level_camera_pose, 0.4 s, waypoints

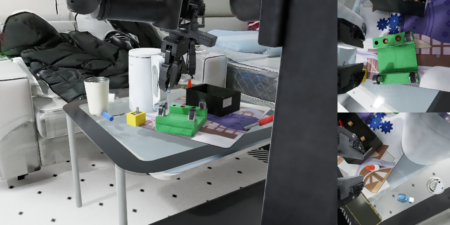R 90 269 1264, 0 100 0, -4 0 100, 37. L 1 262 1010, -14 98 11, -49 3 -87, 33. Camera 387, 0 33 94, 100 0 0
R522567566500600500496500600037 L500566503486598511451503413033

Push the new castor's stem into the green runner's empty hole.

R522567566500600500496500600038 L489566499476595520443503418033
